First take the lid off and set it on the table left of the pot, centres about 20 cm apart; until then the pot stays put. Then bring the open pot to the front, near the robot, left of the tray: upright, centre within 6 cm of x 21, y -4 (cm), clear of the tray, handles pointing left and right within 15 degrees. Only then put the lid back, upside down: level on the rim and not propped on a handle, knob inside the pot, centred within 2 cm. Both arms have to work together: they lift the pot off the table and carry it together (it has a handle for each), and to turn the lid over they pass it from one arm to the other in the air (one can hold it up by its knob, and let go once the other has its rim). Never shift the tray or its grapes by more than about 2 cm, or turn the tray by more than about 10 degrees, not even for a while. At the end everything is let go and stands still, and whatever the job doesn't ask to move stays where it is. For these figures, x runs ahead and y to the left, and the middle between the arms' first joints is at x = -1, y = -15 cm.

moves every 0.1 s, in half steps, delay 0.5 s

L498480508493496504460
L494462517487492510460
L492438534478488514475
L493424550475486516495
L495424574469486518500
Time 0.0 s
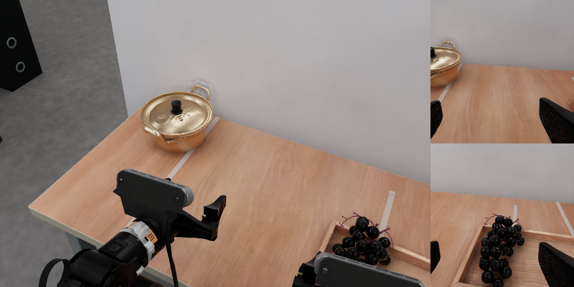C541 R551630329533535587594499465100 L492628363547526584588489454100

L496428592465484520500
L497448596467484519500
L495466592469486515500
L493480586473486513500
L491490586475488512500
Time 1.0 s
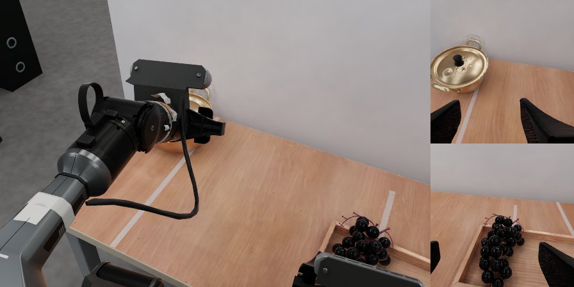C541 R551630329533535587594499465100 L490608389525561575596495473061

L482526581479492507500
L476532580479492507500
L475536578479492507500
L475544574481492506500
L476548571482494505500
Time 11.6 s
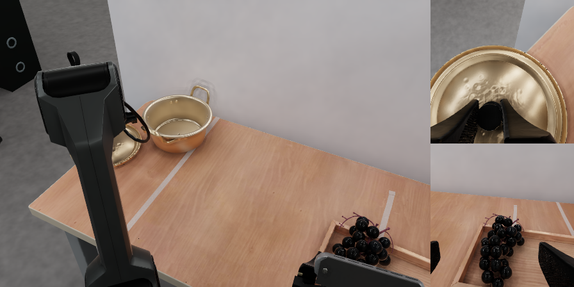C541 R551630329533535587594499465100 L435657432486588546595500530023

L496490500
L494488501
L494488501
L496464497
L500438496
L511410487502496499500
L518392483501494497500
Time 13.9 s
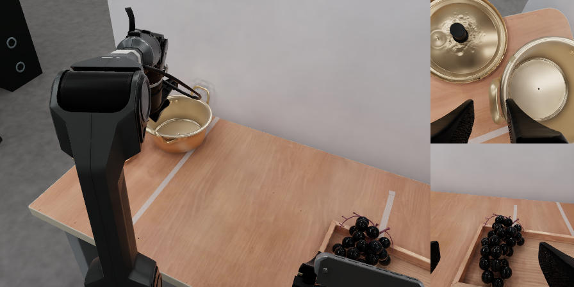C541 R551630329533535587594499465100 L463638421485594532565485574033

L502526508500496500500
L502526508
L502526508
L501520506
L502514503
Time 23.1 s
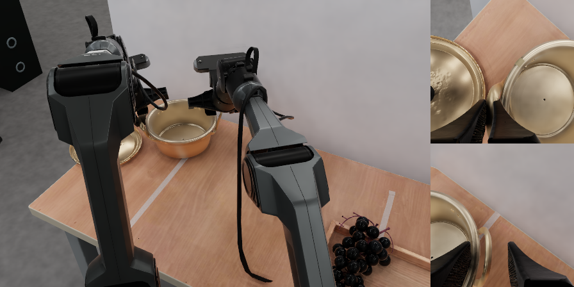C541 R504643440490580559599499517037 L457645432509594534596483520008

hold
hold
hold
R500500500500498500464
R500500500500498500464
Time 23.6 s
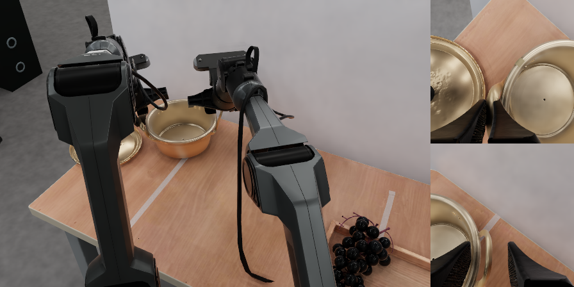C541 R503642441490579560598500517037 L457645432509594534596483520008

R500500500500500500479
R500500500498500501494
R500500500498502501495
R500500500498502501495
hold
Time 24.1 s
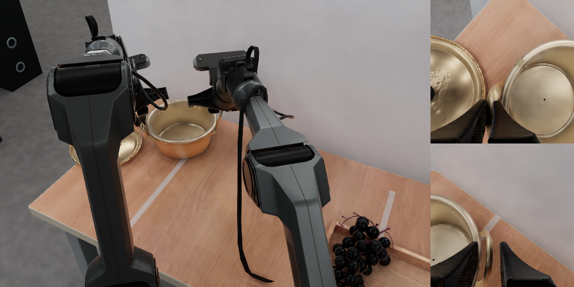C541 R503642441489579560598499518007 L457645432509594534597483520008

hold
hold
hold
R499484503 L499486498
R499470503 L499470498
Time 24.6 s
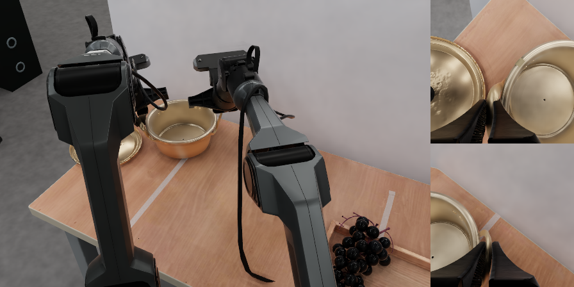C541 R504642440489580560598499519006 L457645432509594534597483519008

R501452486501504502495 L502452487
R504438470504506503495 L504438475503502501493
R506446446504508503495 L505442456503506501493
R506454430506512503495 L505452444505510502493
R504468438508510502495 L505470447505510502493
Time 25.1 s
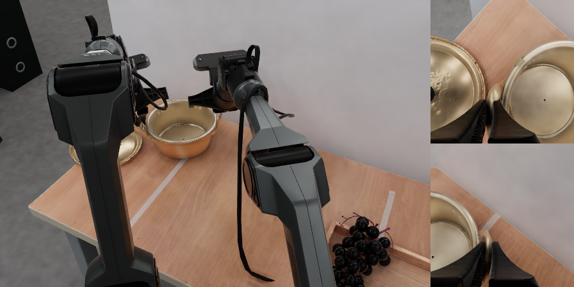C541 R504641440490580559598498519006 L458645432510594534597483520008

R505476435508512502495 L505478447504510500493
R507476432508514502495 L504480445504514500493
R508476429510516501495 L505478444505514502493
R509476426509516500495 L508478445505516502493
R510480423507516501495 L510480444504516500493
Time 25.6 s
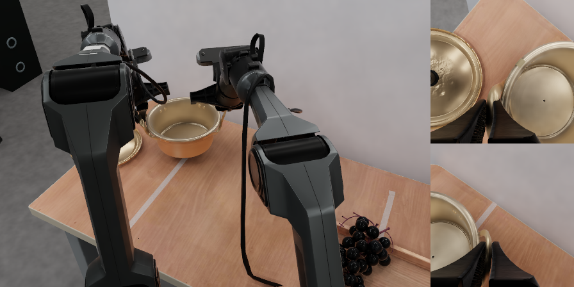C541 R506634429493582557599499513006 L460638424512594532597483515008

R511482425507516501495 L511484446504516500493
R512486422507516501495 L513486445504518500493
R515488420507518501495 L514488444503518501493
R514490423507516501495 L515490446503518501493
R517492424506516499495 L519492444503518501493
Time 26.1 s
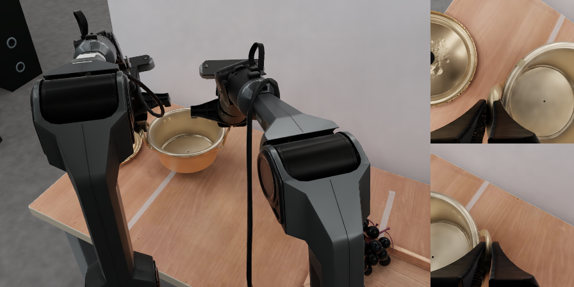C541 R509632413501581559600498501006 L462636413515594531598483503008

R520494422504516500495 L522496442502518499493
R523496423504516500495 L525498442502516499493
R527498421503516498495 L528500440500518500493
R530500419503516498495 L532502438500518500493
R531500421503516498495 L533504440499516498493
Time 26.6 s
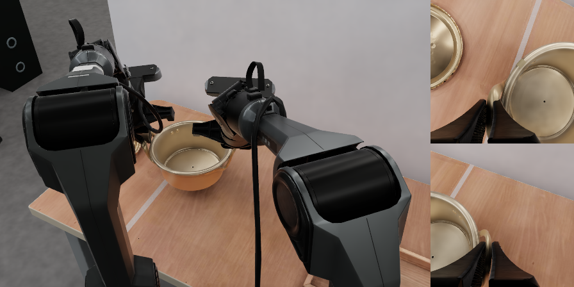C541 R513631396509580560599499487006 L466635403520593530598483490008

R533502420503514496495 L535508437499516498493
R534504421503514496495 L534508435499514498493
R531504428503512496495 L532508438500512500493
R523502448503508496495 L522506453498508501493
R518512467 L514518467
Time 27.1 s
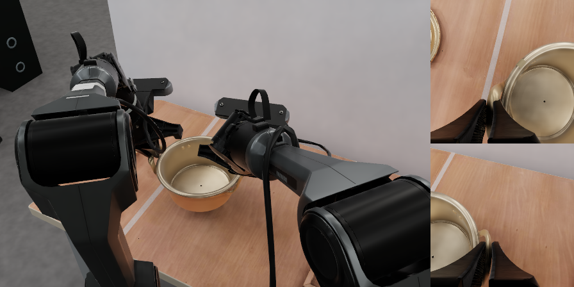C541 R517632379516579559597499475006 L472635392523593529596483477008

R513522479 L509530475
R512526484 L504534479
R509524488 L504530482500500500493
R507518492 L501522486
R506514494502500499495 L500520488
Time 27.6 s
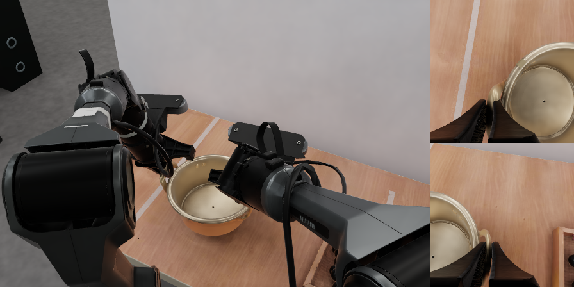C541 R522633367521578558594499467006 L478636383526593527594483470008

R506514494 L499518489
R504514495 L499518489
R504514495 L499518489
R505512497 L498516492
R503506498 L497510495
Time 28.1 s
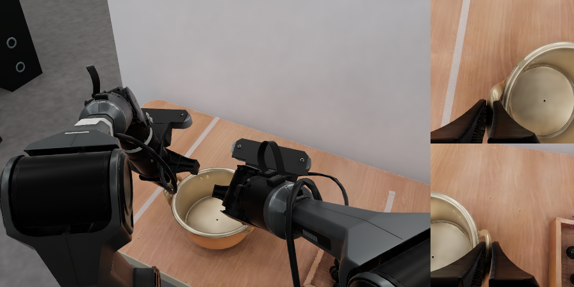C541 R524638364522578558594498467006 L480642380526593526594482470008

L497506495
L495504496
L495504496
L497504495
L495504496
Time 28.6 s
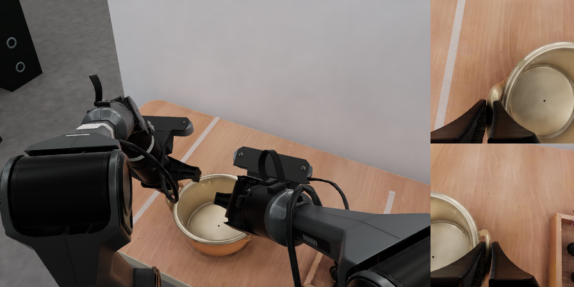C541 R524641363522578558594498467006 L480645379526593526594482470008

L495502496
L496502497
hold
hold
hold
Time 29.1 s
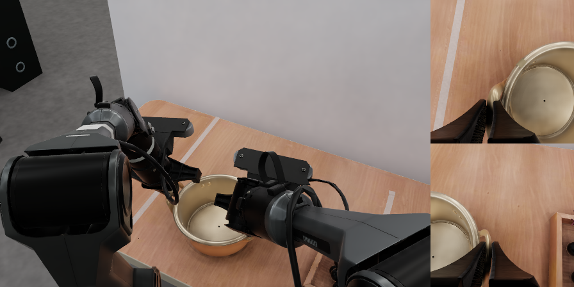C541 R524641362522578558594498467006 L480645379526593526594482470008

R502496499502502499539 L498498497500504500540
R501492497500502500539 L498494497500504500540
R496478484501498497528 L493476495500502500532
R491468471499494494509 L489458497500498500512
R488456470503490498500 L469444518502488503500
R484448479507484505500 L450438537504478507500
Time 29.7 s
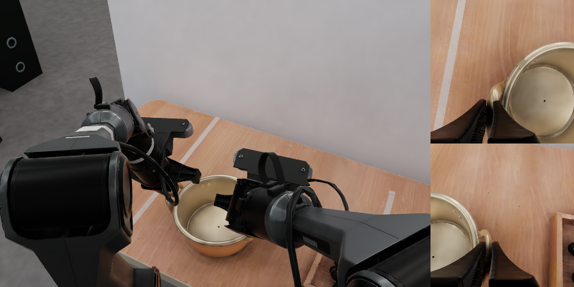C541 R524641363522578559594500466016 L480645378526593527594482469018

R484454493514480508500 L439454559505470509500
R484462504517478509500 L435472573506466510500
R485474511517478509500 L442490572503468510500
R486482512517476506500 L441496579506468510500
R486482512519476505500 L440498584509468509500
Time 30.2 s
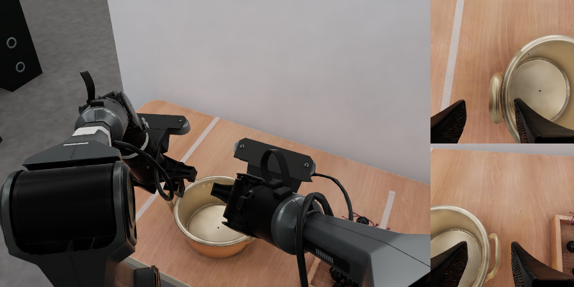C541 R522631361518574565594508465044 L477639377525593525594483470050

R485484511518476504500 L441498583509470509500
R483488510516474505500 L440500584512468509500
R478490510516474505500 L439502587512468509500
R477494508516474505500 L441502583512470509500
R473496508516472505500 L440502584514470508500
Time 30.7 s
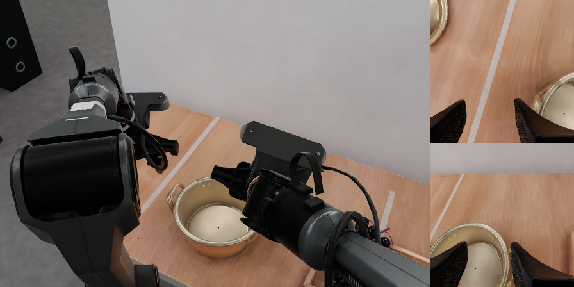C541 R519622364503564577594523477044 L466637389513594530599490488050

R470500508517472506500 L436502586516470507500
R470502508516474507500 L439502583516472507500
R473504508517476506500 L440506584516474507500
R475506512520478507500 L438510585517474506500
R480506513520480507500 L443510582516476505500
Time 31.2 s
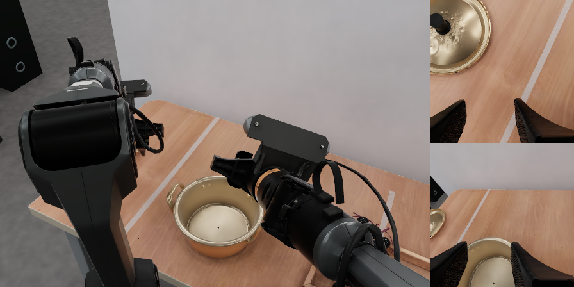C541 R516617368487552584594534493044 L455639402502594535600496505050

R490500515523484508500 L445518581516478505500
R493496513523486508500 L449524581515480503500
R497494511524488505500 L454528577514482504500
R498500505515492503500 L466516558513486502500
R505502504514494501500 L476516548511490503500
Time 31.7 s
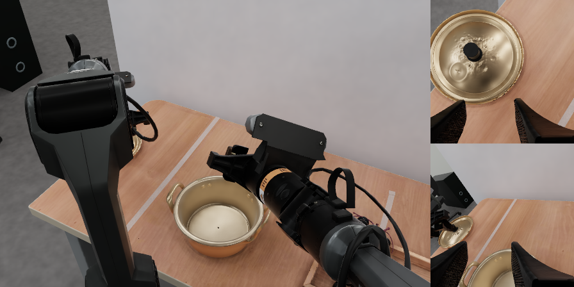C541 R511613371470538588589543512044 L445643415492591540598500520050

R508504502513498499500 L481518540510494501500
R508504502512498498500 L484520541510494501500
R508504502510500497500 L487518537507496501500
R508506502508500498500 L486512536508496502500
R507510501507500496500 L486508533510496501500
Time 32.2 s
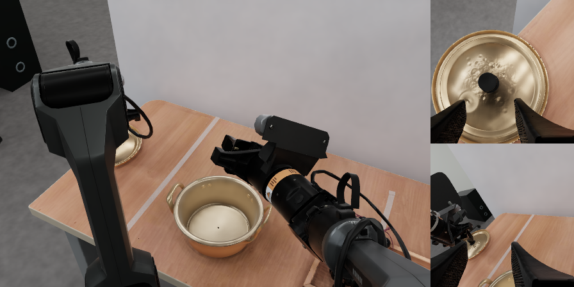C541 R510609374462522590584548524044 L438650424487590542596500528050

R507512501507500496500 L488506532510494501500
R506512499507500496500 L488506532509494500500
R506512499507500496500 L490508531507494501500
R506512499504500495500 L490506531507496501500
R504514500 L490500526507496501500
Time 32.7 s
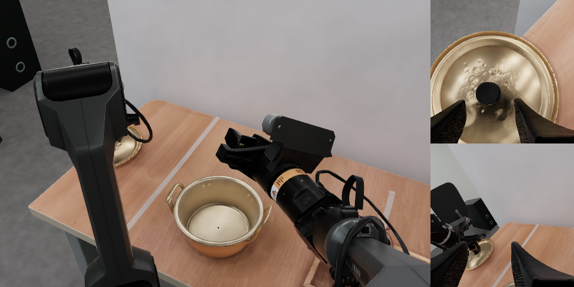C541 R511607375461514591583549528044 L437655427487590542596501528050

R503516498 L491494525509496500500
R502518499 L493492525509496500500
R502518499 L492492523509496500500
R502516499 L492492523507496501500
R503514498 L492492523507496501500
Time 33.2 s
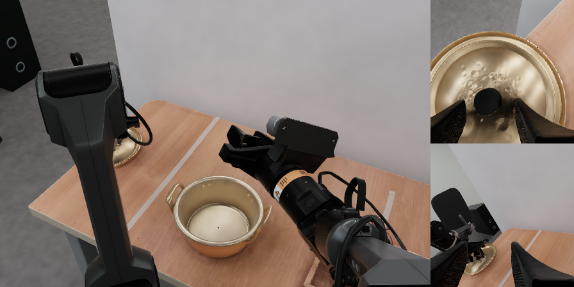C541 R512605375460510591582549530044 L436658429486590542596501529050

R503510498 L495492519507498501500
R502504499 L497496511
L498498505
hold
hold
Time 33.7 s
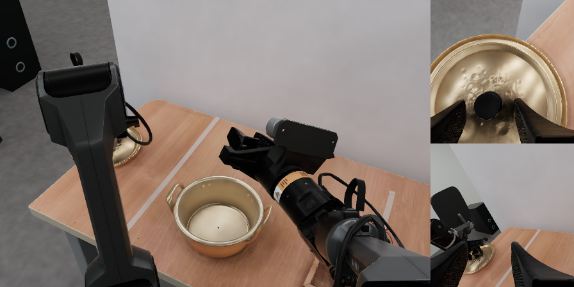C541 R512607375460511591583547530044 L436658430486589544596501529050

hold
L500500500500498500460
L500500500500498500460
L500500500500500500466
L499500498500502500479
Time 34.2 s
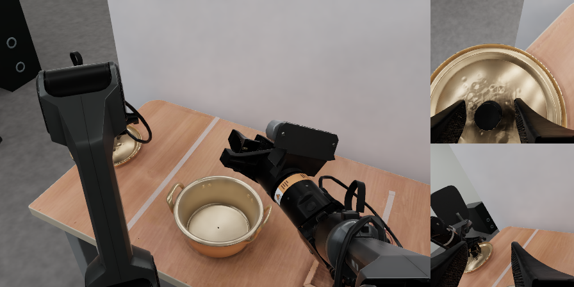C541 R512608375461511591583547530044 L435657432485588545595500530050

L502502499498502501479
L502500499498502501479
hold
hold
hold
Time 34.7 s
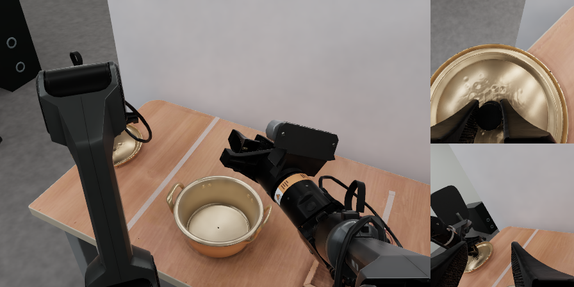C541 R512608375461511591583547530044 L435657432485588546595500531023

hold
L500476500
L498452501
L509420500503498496490
L522392499508496493490
L555382492514492481490
L585390484519490469490
L598412479519488464490
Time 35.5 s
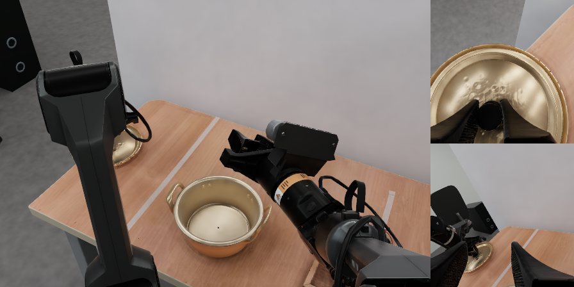C541 R512608375461511591583547530044 L435656431486589543595500531023

L595434474516488463490
L584452474514490467490
L580458471511490466490
L582456470513490465490
L576458471512490468490
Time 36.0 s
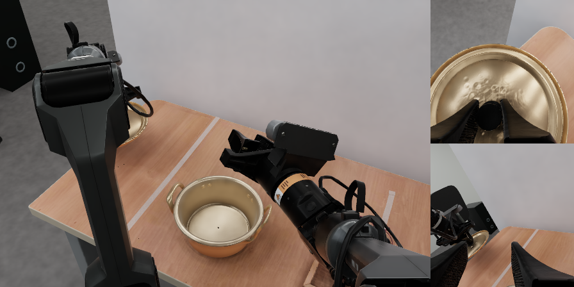C541 R512608375461511591583547530044 L445637430494587549593486535023

L576456469511490466490
L578456468512490464490
L570460470509492467490
L571458467511492466490
L572456462510490465490
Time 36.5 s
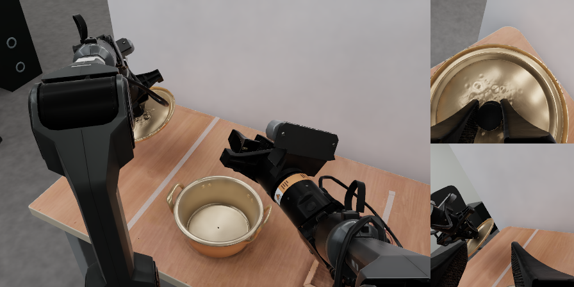C541 R512608375461511591583547530044 L460629425509583555585464539023

L563460465509492467490
L563458465508492466490
L565456461509492463490
L558462465506492467490
L557462463506492467490
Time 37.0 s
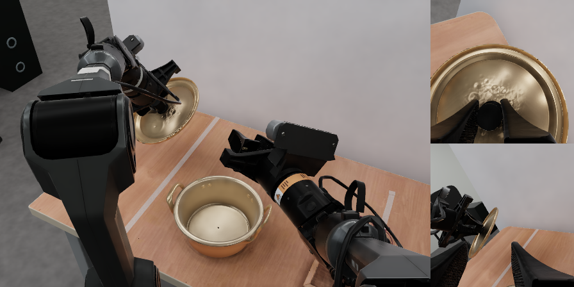C541 R512608375461511591583547530044 L474623418523576560573445541023

L553464463506492467490
L548464464505492468490
L533470477505494476490
L526474481504494479490
L523476480505494481490
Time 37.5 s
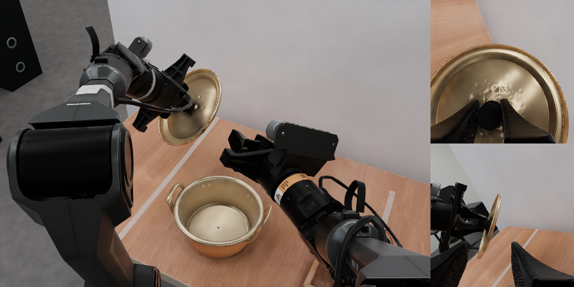C541 R512608375461511591583547530044 L486616411536568564558430542023

L523478480504496482490
L520478482505496484490
L517480486504496486490
L516482484504496486490
L515484487504496486490
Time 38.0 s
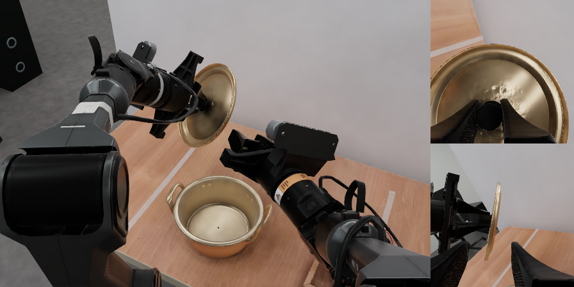C541 R512608375461511591583547530044 L493612406544561566545422543023

L515484487504496486490
L512484489503496489490
L508486493502496492490
L504488495503496494490
L503490496504498495490
